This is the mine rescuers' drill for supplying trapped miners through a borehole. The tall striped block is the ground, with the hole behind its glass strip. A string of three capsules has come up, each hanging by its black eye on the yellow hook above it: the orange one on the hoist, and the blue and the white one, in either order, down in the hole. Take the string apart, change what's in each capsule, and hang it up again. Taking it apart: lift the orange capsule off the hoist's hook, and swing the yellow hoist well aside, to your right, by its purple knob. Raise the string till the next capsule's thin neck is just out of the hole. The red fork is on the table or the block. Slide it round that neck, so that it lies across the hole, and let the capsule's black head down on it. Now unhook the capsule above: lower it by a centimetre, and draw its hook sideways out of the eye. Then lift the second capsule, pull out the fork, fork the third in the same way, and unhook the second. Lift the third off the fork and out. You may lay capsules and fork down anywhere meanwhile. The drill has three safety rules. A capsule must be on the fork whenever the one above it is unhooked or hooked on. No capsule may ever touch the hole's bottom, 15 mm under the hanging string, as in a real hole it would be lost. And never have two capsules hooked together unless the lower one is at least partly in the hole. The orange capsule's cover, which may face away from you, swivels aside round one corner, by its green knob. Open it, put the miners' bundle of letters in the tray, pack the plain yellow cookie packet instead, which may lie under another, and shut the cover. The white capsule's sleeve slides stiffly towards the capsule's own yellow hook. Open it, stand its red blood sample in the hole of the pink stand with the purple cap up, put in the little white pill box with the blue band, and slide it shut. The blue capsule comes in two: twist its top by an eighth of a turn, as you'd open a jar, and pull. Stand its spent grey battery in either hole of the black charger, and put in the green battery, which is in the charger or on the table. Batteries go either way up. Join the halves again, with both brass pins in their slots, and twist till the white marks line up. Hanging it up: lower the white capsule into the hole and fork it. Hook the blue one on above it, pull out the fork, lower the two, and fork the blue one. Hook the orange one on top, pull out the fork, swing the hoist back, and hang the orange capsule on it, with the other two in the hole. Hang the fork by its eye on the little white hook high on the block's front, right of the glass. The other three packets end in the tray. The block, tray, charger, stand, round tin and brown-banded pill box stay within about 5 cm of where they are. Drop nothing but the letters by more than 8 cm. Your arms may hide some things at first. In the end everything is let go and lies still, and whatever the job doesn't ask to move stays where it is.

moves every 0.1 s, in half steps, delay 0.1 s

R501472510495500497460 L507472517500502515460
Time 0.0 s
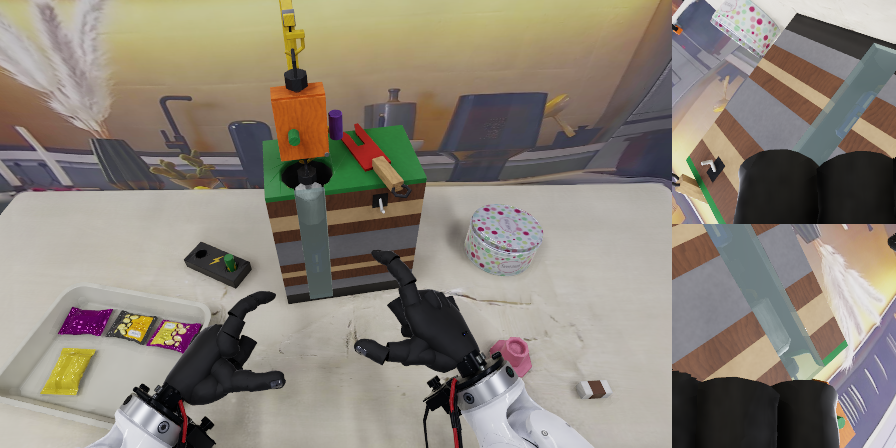C546 R508620327406518527481536409093e582606216 L473633319596521520482487598092e411600204

R503442522492500496460 L513444536501504531460
R505402534492500494463 L522402556508506544467
R504384541489500493480 L527384565509508554482
R504374551489500493494 L532372568511510555494
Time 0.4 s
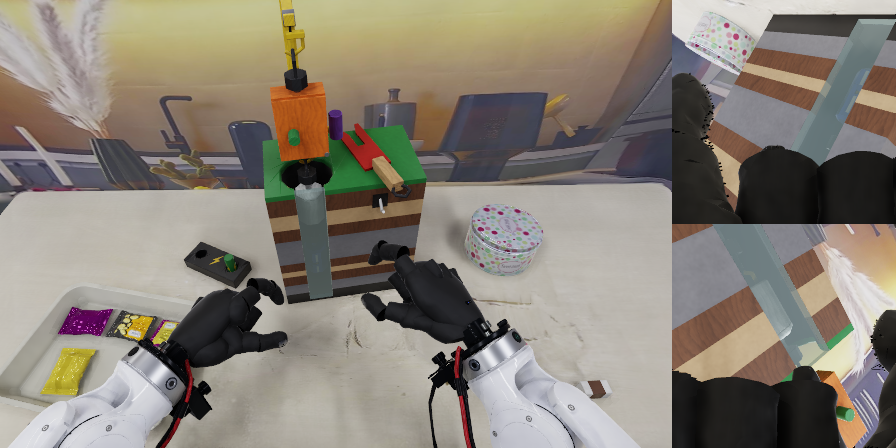C546 R508609332406524525482529406035e584605218 L475623327587546517489484598036e408600211

R504380560489500491500 L534372567511510555500
R501392577487496493500 L533378565514512557500
R498404593486494494500 L532380563517514555500
R498428612486494494500 L526394557521516554500
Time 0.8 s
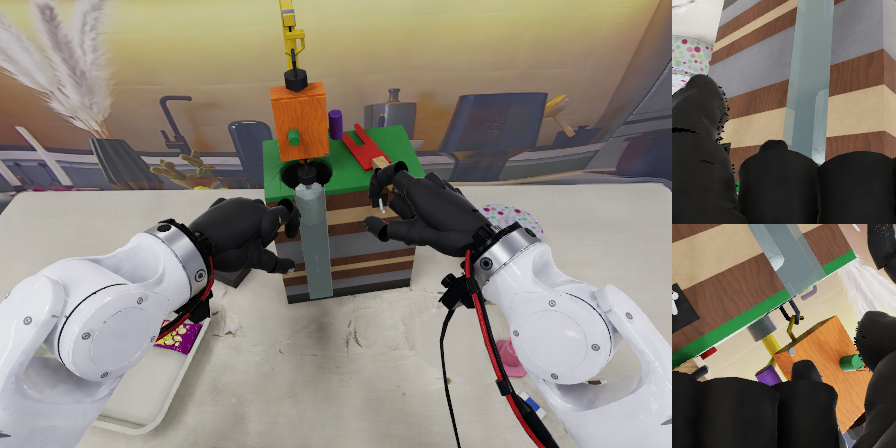C546 R508588345407532519486517403030e586606235 L481600340562577515505477597032e404601240

R494446619484492497500 L523404552525520553500
R493466618482492497500 L518420543527522552500
R494472615485492498500 L515428539529522552500
R496482587487494498500 L512438532530524549500
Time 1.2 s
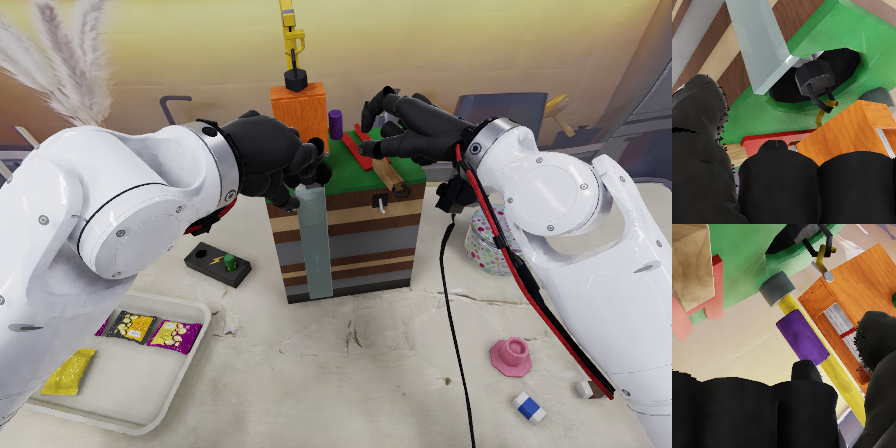C546 R506579368407536509492505400030e581602261 L484583350531592524529467590032e405592267

R498486561491498499500 L511444528530526547500
R499494530 L506452525530526547500
R499498509 L503456524533528544500
L502460520532530542500
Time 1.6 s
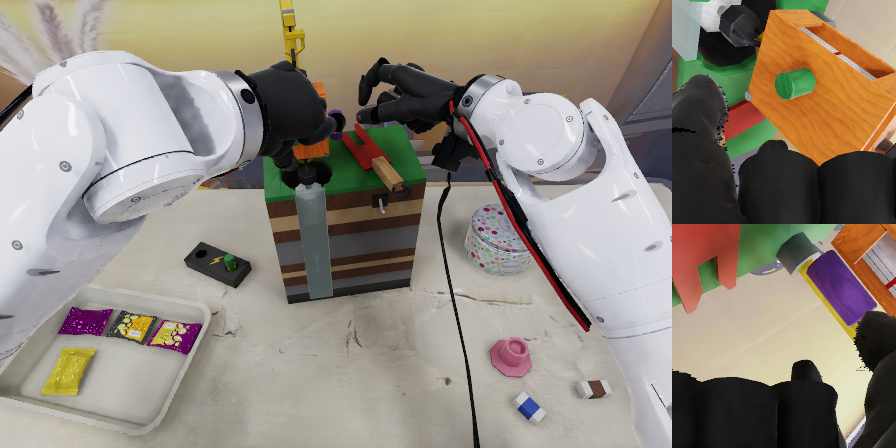C546 R506576379407537506494500400030e578597273 L486572355505591541558464573032e405582278

L501464516532530542500
L501466516532530542500
L500468515532530542500
L498468515532530542500
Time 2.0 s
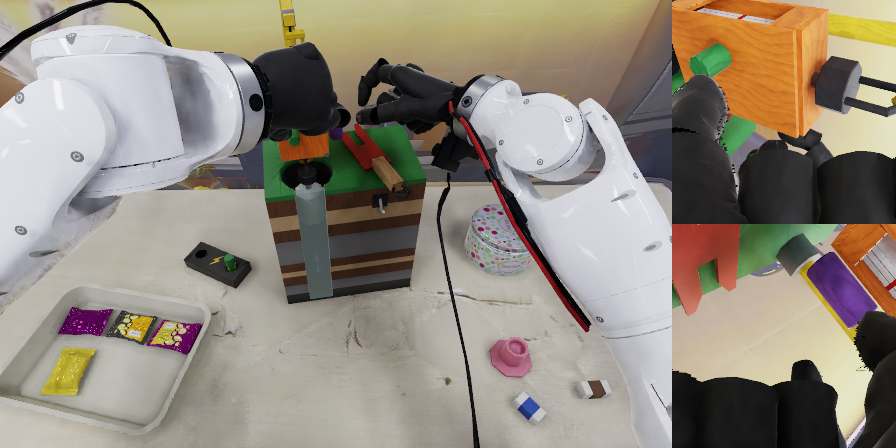C546 R506576378407537506494500400030e578597273 L486564359490577563582471549032e401574281

L500468515530530543500
L500470515530528541500e467434502
L500470515528528537500e462424499
L497478511522520529500
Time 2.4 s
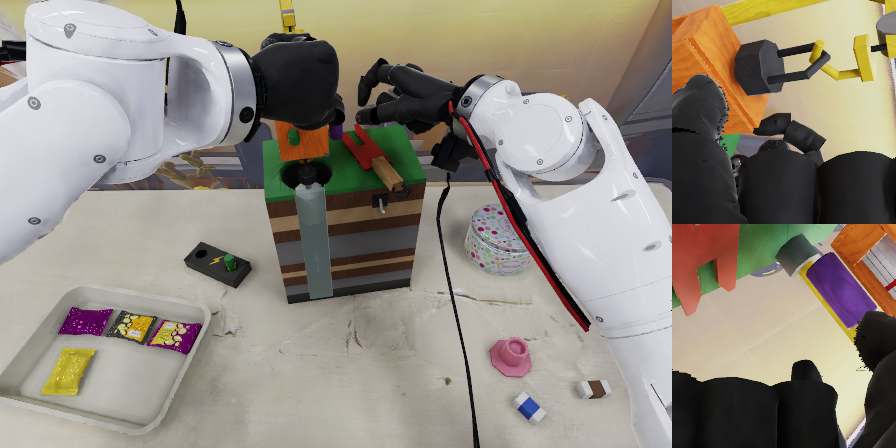C546 R506576378407537506494500400030e578597273 L487558362486559579595487527032e396565282

L498488507515514520500
L499496503506508511500
Le494482500
Le496486501
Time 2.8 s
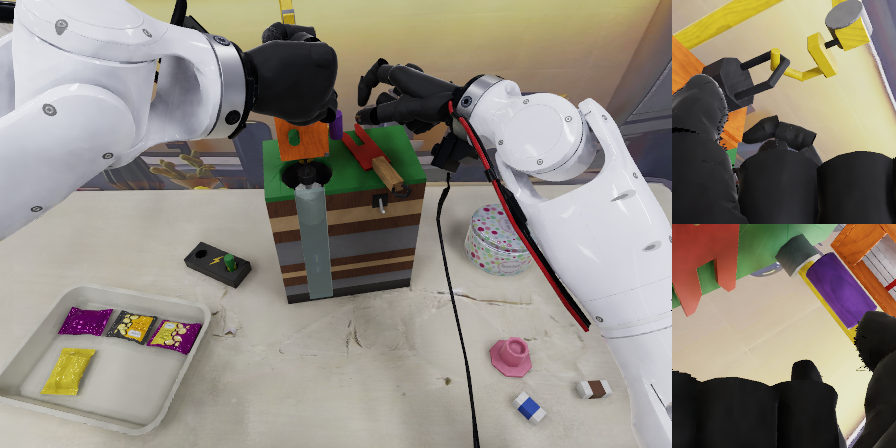C546 R506576378407537506494500400030e578597273 L486555363487547587599500515032e392557281

hold
hold
hold
R485506500 L498508521
R471512501 L497516543502498499500
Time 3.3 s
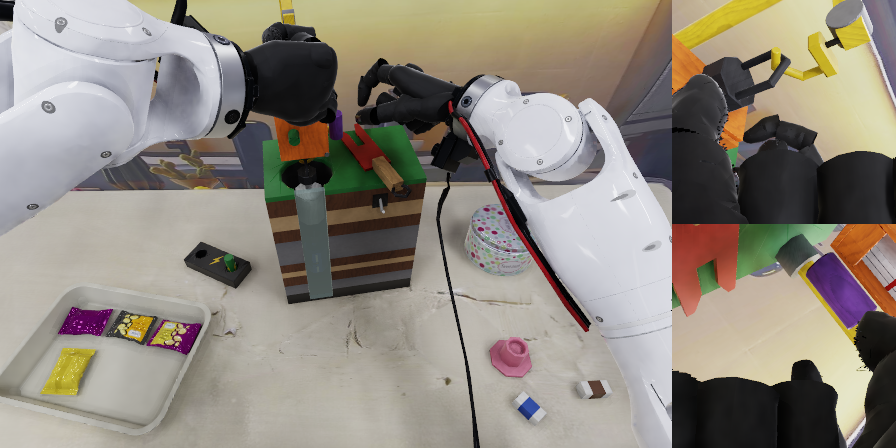C546 R505576378407537506494500400030e578597273 L486555364487547587599500515032e392556281

R463516501 L496520547
R463516503 L497520543501500502500e505488509
R468514504 L500512525e502484506
R471512503 L500504508
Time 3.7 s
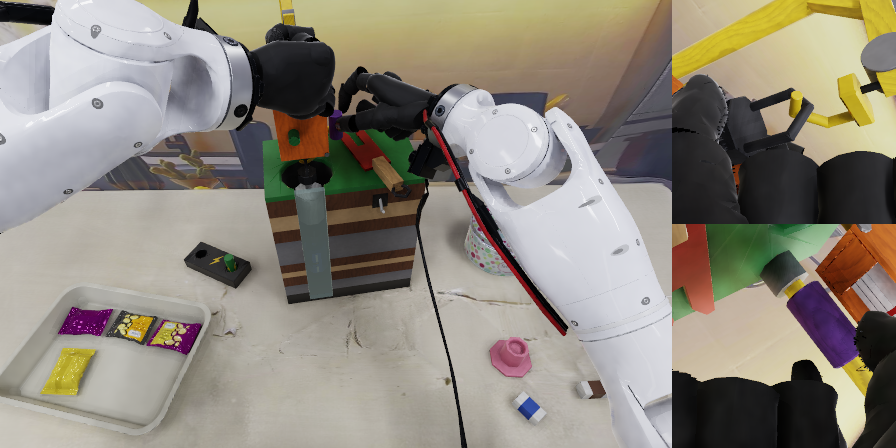C546 R498579379407537505494500400030e574598274 L485558373486546588599500516032e393555283

R486506502
R496502501
R503500503
R503500503
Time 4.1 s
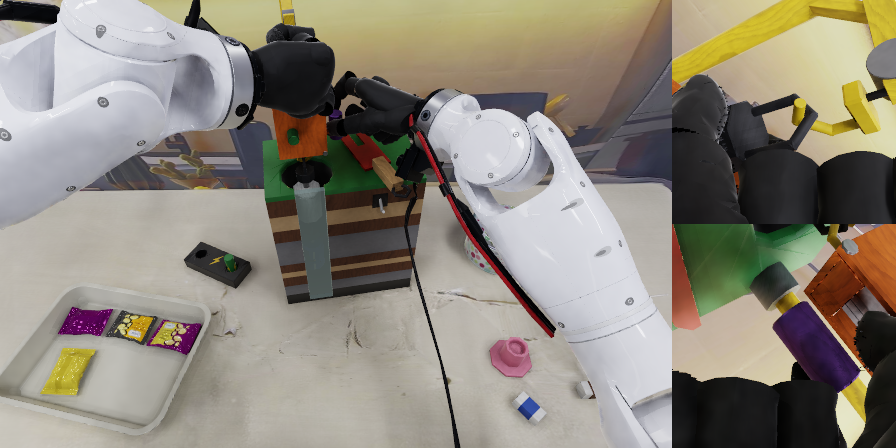C546 R495581379407537505495500400030e572598274 L485559373486546588599500516032e393554283

hold
hold
R500500500500500500481 L500500500500500500468
R500500500500500500481 L500500500500500500468
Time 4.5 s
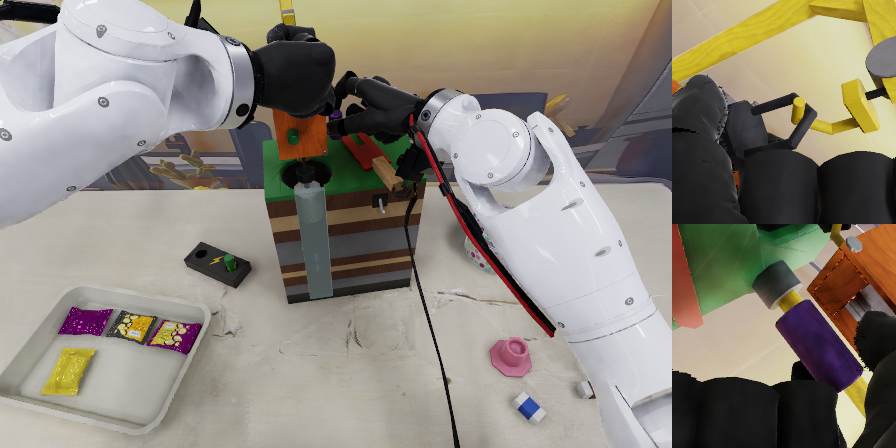C546 R495581379407537505494500400025e572598275 L486559373486546588599500516029e393554283

R500500500500500500494 L500500500502500499477
L500500500500500500478
L500500500500500500478
hold
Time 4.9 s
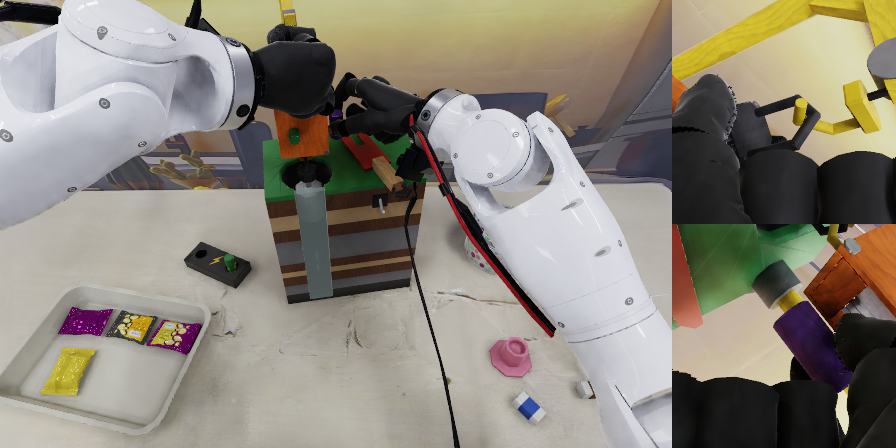C546 R495581379407537505494500400018e572598275 L486559373486546588599500515026e393554283

R500500500500500500507
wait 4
L497490499497498497490
L497480499492494496490
L498482501495496497490
L499484503
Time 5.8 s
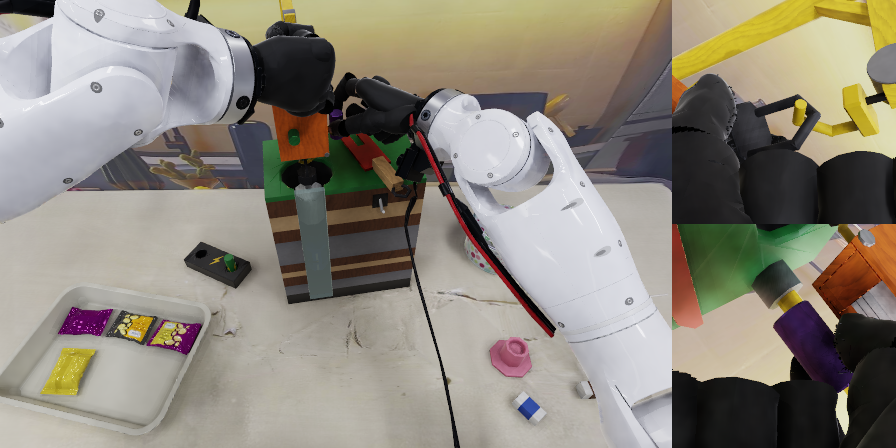C546 R495581379407537505494500400018e572598275 L486558373485550586598500517026e394554284

R513500521500494500500 L497492503
R526500542500490500500 L496492501
R529500564499490498500 L498492501e493480498
R525502572499490498500 L498492501e493478498
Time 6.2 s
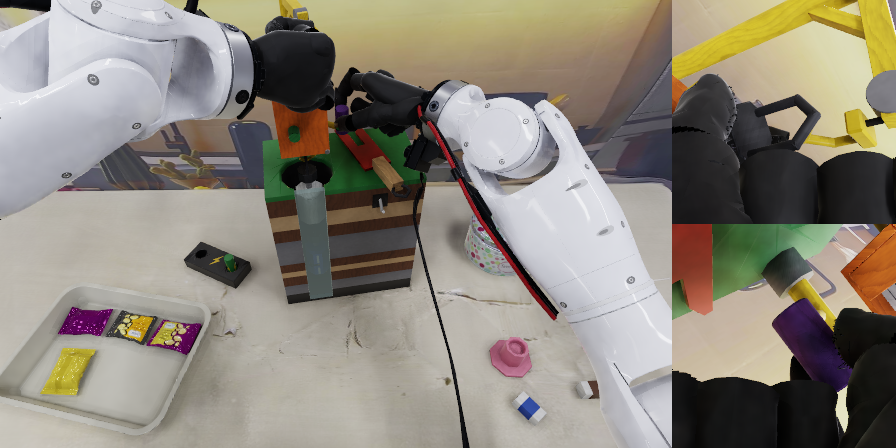C546 R498580384407537500500500400017e572595279 L486557373485550585598499517026e394553284

R510502577500490500500 L497494503
R497502578498490501514 L498496501
R490502562498490501500 L498496501
R487502546498492501491 L498494501
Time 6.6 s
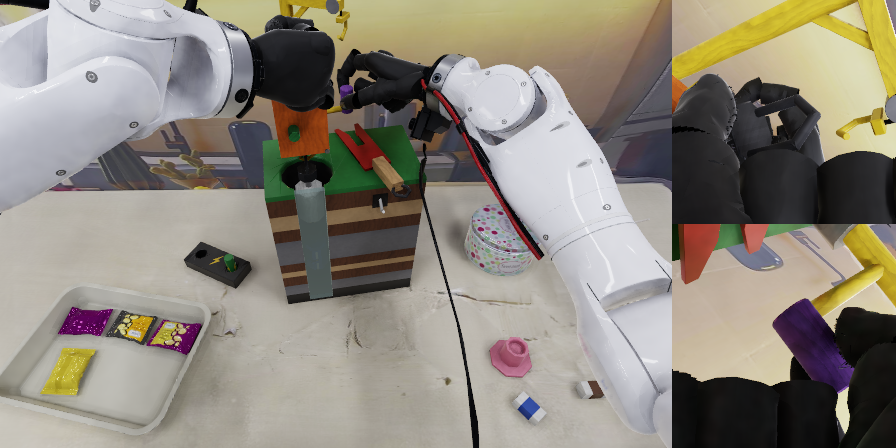C546 R499580398408537492509501400020e567584291 L485557373485550585598499517026e394551284

R491502524497496499487 L499494503e495486497
R497500509499500498495 L499494503e496486499
L497494503
L498496501
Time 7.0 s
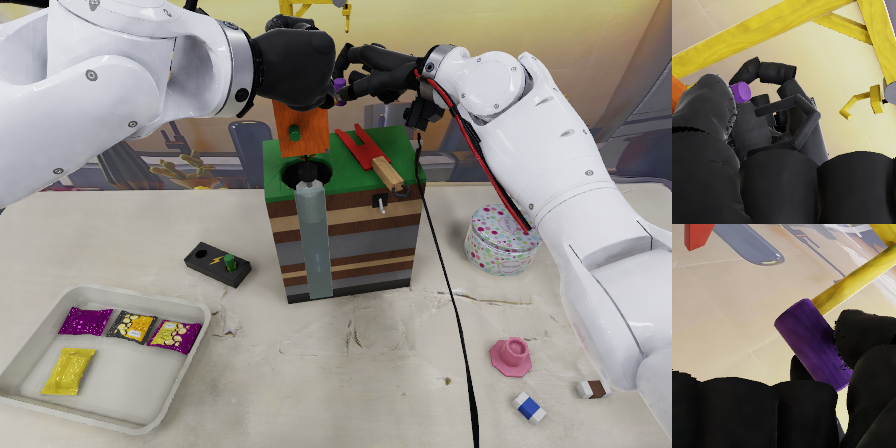C546 R497580402408538489512500401018e563577296 L486557373485550585599499517026e393549284

L498496501
L498496501
L498496501
L498496501
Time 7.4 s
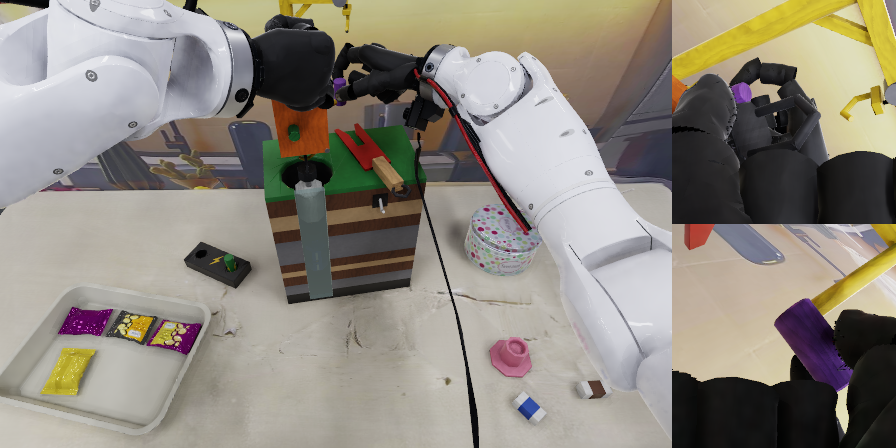C546 R497580402408538489512500401018e563577296 L485557373485550585598499517026e393549284

L498496501
L498496501
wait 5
R502500499500500500527 L500482500
R502500499500500500527 L500464500
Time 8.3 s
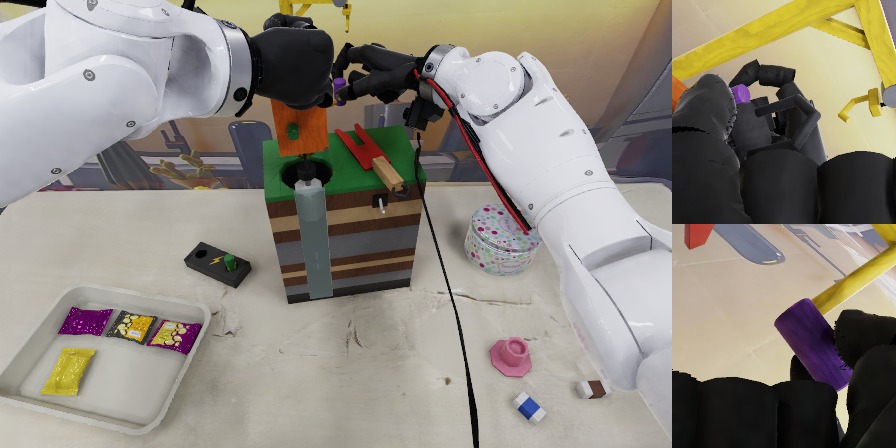C546 R497580402408538490511500401022e563577296 L485556373485550586598499518026e393549284

R526490502500500500512 L501468502
R549480503 L501486502
R558488497510504484500
R546506486519508467500 Le497484499
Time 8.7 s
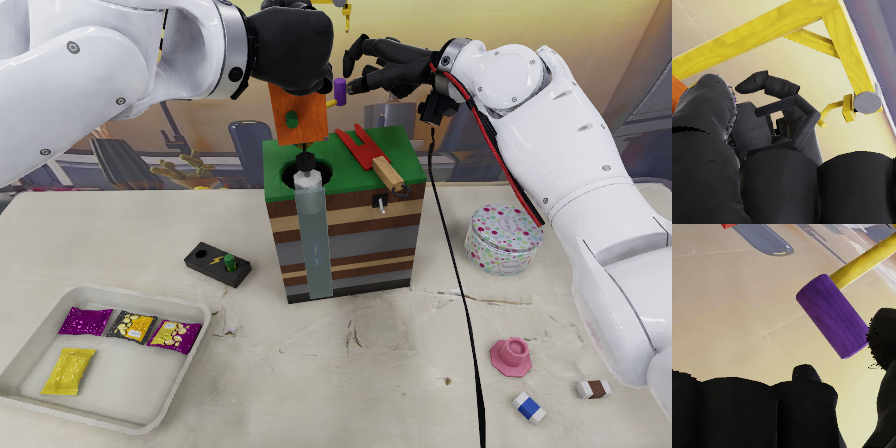C546 R504579403409540492510501400037e567577295 L485552373485549586598499517026e393547284

R528524470524512455500 Le495480497
R517532461526514450500 L497500503
R511530436514522452500
R511526417501532456500
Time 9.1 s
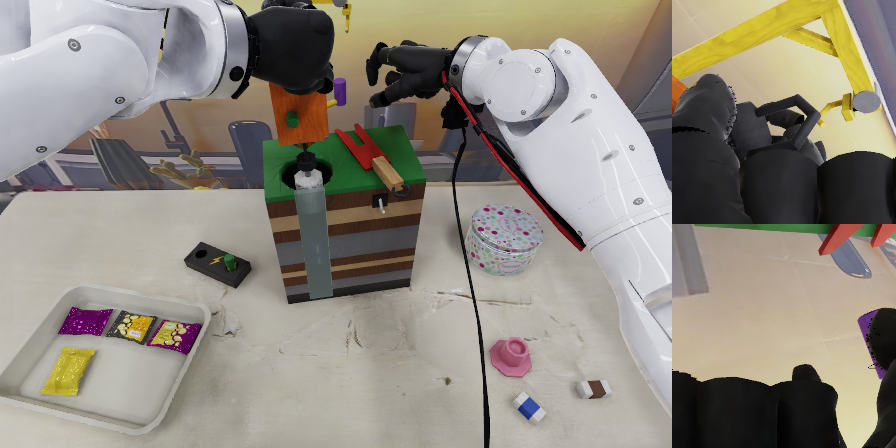C546 R513583399427568511498515401037e577582289 L485552373485549586598499517026e393545284

R506514400490538468500
R504506392480542477500
R502502394478542484500
R502498401477542488500 Le497486497
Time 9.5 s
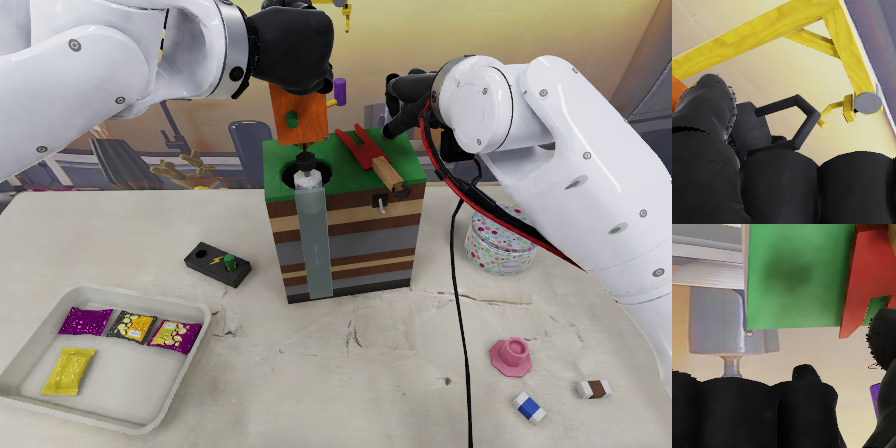C546 R518586381451584524468508405037e584586282 L485552373485549586598499518026e393545284

R497498425483530493500 Le497484497
R494496447490518495500
R497502471492508496500e494498506
R492500488e490508501
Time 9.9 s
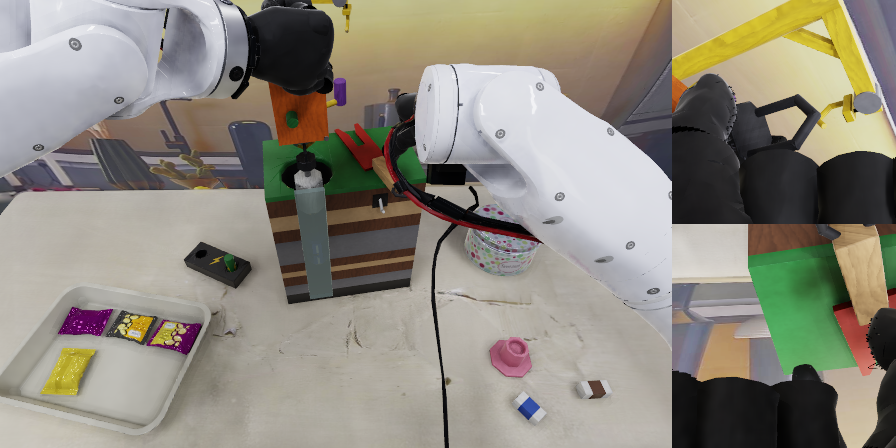C546 R520586369461589524449501414037e586581285 L485552373485549586598499517026e393543284

R494504494
R496506495
R496506495
R496506495
R496506495
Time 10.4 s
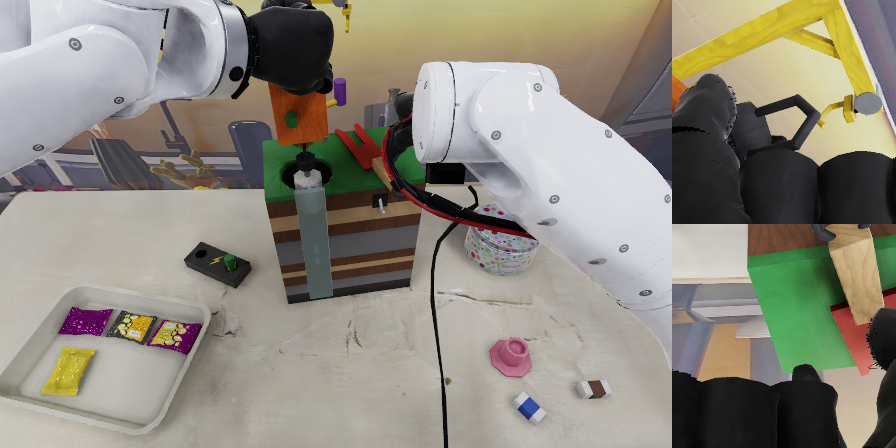C546 R520585368461589524449501414037e585582285 L485552373485549586598499518026e393543284

R496504495
R497502497
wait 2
R490518503
R483536505
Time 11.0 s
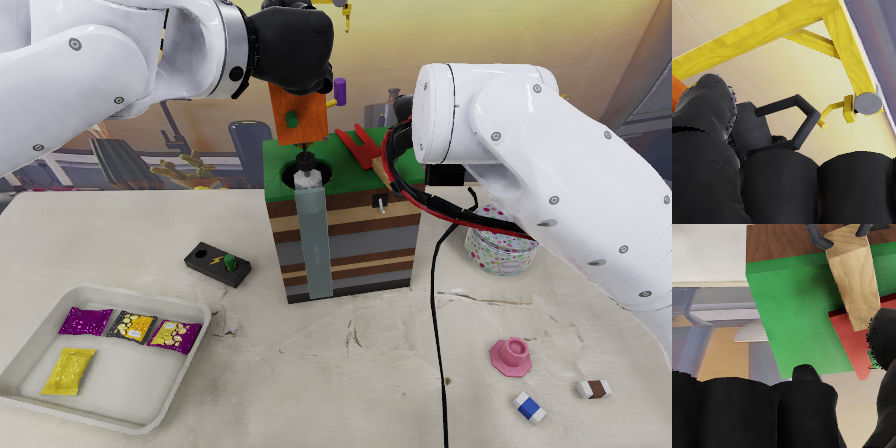C546 R519586368461589523449500414037e584583285 L485552373485549586598499518026e393543284

R485548507
R493544511500498500500e472542477
R514526512e480538477
R533514513
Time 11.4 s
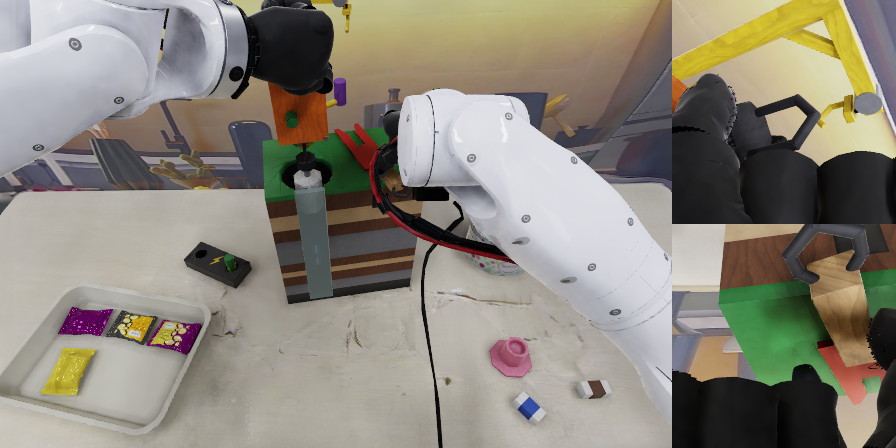C546 R517594370461589523450501413037e581588282 L485552373485549586598499518026e393543284

R540502521
R539504523
R534506523e496510493
R531506524e492510494
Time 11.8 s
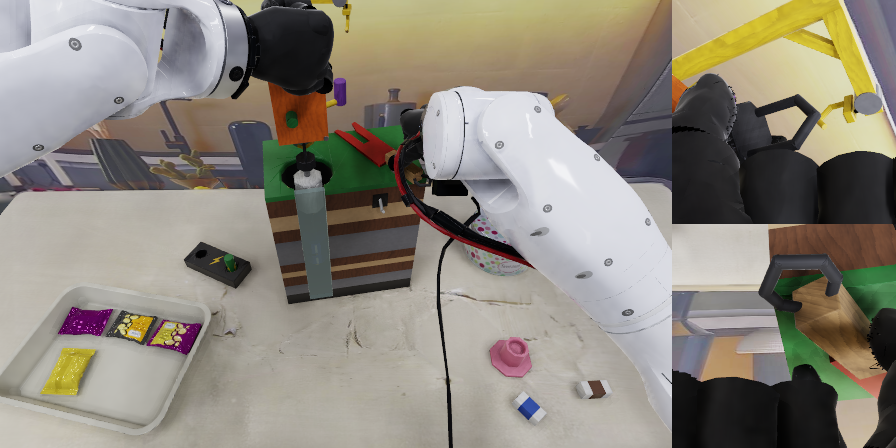C546 R524595374460589523451500413038e582590280 L485552373485549586598499518026e393543284

R515504514
R506502505
hold
hold
